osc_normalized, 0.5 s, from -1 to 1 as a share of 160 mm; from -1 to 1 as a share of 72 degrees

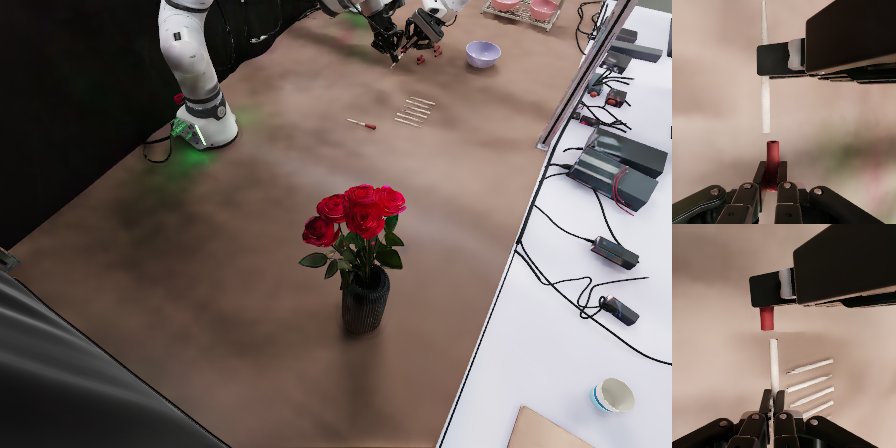R 394 22 120, 54 1 -84, 84 1 54, 5. L 396 113 116, -55 -8 -83, -83 -1 55, 12. Camera 847 -1140 869, -29 48 -83, 86 51 0

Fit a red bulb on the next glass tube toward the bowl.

[0.000, 0.000, 0.000, 0.000, 0.000, 0.000, 1.00, 0.000, 0.001, 0.002, 0.000, 0.000, 0.000, 1.00]
